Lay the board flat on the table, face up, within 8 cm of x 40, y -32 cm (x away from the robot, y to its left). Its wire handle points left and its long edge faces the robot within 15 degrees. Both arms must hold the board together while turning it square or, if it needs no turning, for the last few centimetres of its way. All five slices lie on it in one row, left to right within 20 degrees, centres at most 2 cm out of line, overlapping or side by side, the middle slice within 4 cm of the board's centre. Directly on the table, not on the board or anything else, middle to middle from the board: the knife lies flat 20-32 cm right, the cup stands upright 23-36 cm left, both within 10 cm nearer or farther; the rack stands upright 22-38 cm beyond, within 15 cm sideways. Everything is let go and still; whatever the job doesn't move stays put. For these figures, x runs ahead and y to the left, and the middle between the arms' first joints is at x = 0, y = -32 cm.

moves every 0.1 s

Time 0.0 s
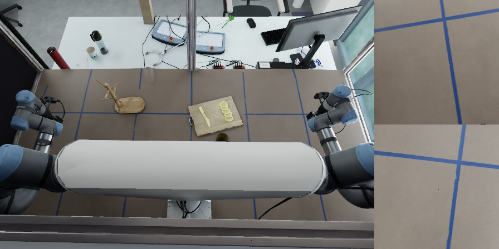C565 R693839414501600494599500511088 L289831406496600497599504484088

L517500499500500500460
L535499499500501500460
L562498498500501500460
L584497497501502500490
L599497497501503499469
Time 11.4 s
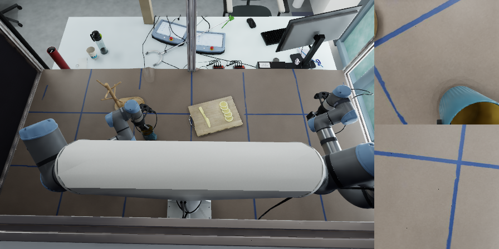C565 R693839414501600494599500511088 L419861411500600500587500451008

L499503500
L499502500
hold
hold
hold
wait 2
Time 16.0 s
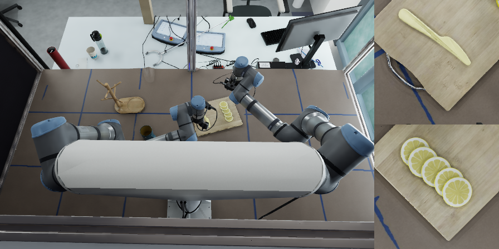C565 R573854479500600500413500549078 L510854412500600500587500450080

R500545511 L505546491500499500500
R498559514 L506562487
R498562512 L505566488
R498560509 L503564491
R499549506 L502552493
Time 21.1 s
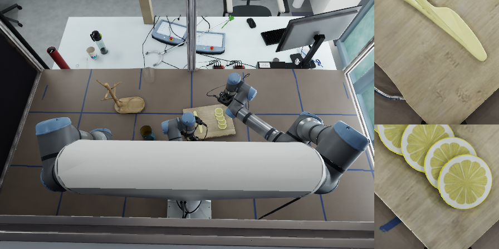C565 R564876466501600500419500558046 L495877398499600499582501443045

R484499476499504501490 L482497489501504499490
R484500476499504501490 L482497489501504499490
R484500476500503501490 L482497488500504499490
R484500476500503501490 L483497488500504499490
R484499476500503501490 L483497488500504499490
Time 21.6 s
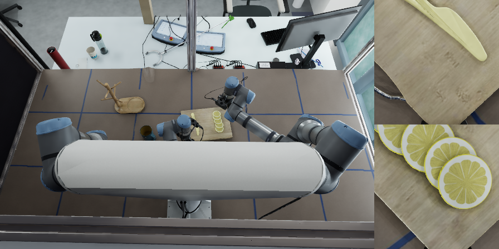C565 R561876460501600500421500561046 L489877395499600499580501440045

R484499476500503501490 L483497488500504499490
R484499476500503501490 L483497488501504499490
R484499476499503501490 L483497488501504499490
R484499476499503501490 L483497488501504499490
R484499476499503501490 L483498488501504499490
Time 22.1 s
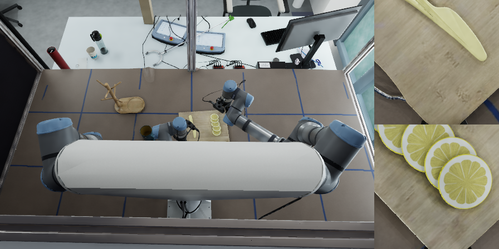C565 R557876453501600500423500564046 L483877391499600499577500436045

R484499476500504501490 L483498488501504499490
R484499476500504500490 L483498489501504499490
R485499476500504500490 L483498489501504499490
R487499481 L488497491500504499490
R488500482 L489497492500503499490
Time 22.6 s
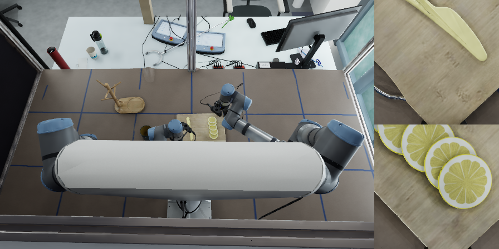C565 R554876446501600500426501567045 L477877388499600499575501434044

R488500483500502501490 L490497493500503499490
R488500483 L491498492500503499490
R488500484500502501490 L491498492501503499490
R488500484 L492498493
R489499486 L492498494
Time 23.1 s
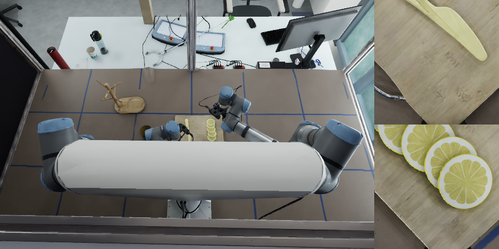C565 R552876442501600500428500569045 L473877385499600499573500432044

R490499487499502501490 L494498495501502499490
R490500488 L495498495
R491500489 L495498496500502499490
R491500490 L496498496
R491499490 L497498497
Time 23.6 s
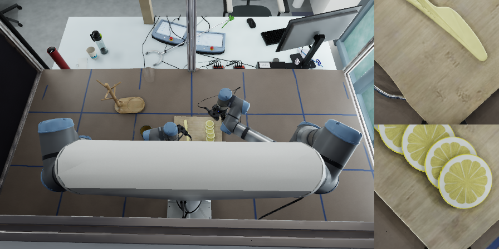C565 R550877439501600500429501570045 L470877384498600499572501431044

R492499491500501501490 L498498497500502499490
R492499492 L499498497
R492499492 L499497497
R492499493 L500497497
R493499494 L500497498
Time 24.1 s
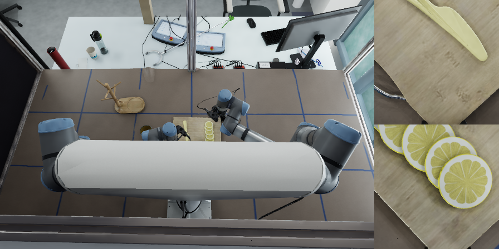C565 R549877437501600500430501571045 L469877383498600499571501430044

R493499494 L500497498
R493499494 L500497498501501498490
R493499494 L500497498
R493499494500501501490 L501497499
R494499495 L502497499
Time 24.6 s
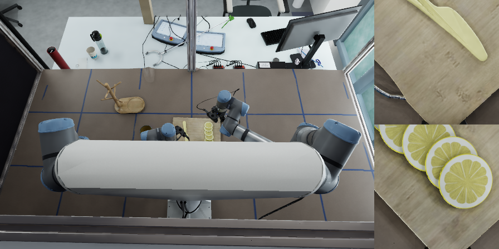C565 R548877436501600500430501571045 L468877382499600499571500430044

R494499496 L502498499
R494500496 L502498499501501499490
R494500496 L502499499
R494501495 L502499499
R494501495 L501499499
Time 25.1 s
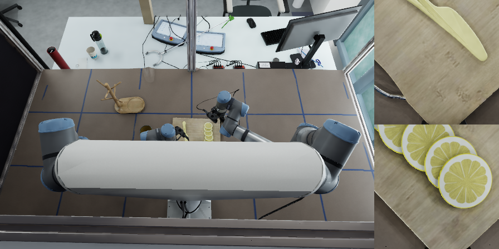C565 R548877435501600500431500572044 L467878381498600499571501429044

R494500496 L502499500
R494499497 L502498500
R494499498 L503498501
R494499498 L503497501
R495499498 L504497501
R495499498 L504497501
R495499498 L504497501
R495499498 L504497501
R495498498 L504497501
R495498498 L504497501
R495498498 L504497501
R495498498 L504497501
R496497500499500501536 L502496500500501499537
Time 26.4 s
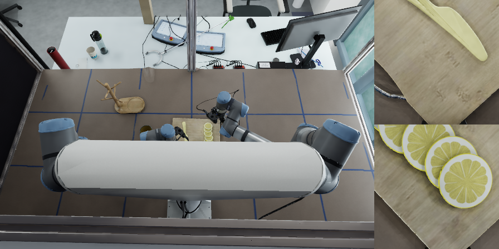C565 R548877435501600500431500572044 L467878381498600499570501429043

R497496501499500501536 L501494498500501499537
R497486501499500501537 L501483498500501499537
R497476501500500501537 L501473498500501499537
R490458500500496501496 L496451502500500499508
R483445497500493500481 L491433506500498499492
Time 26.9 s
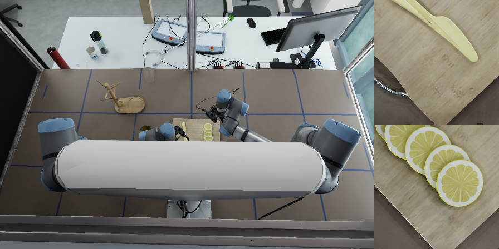C565 R547872434500600500430500572080 L467872381499600499570500428081

R459454488500481500466 L477421517500495500479
R436466480500471500465 L465414527500492500479
R418482474500463500476 L453415537500489500494
R406494468500457500491 L444417544500488500500
R400501467500455500500 L437423550500487500500
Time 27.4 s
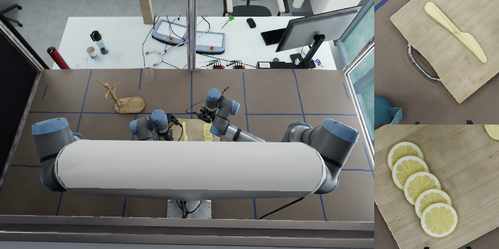C565 R531863430500600500415500552046 L459850389499600499575500434059

R398505465500454500500 L432429554500486500500
R396506465500453500500 L427435557500486500500
R396506465500453500500 L424440560500486500500
R409514469500459500500 L423443561500486500500
R423522474500466500500 L422445562500486500500
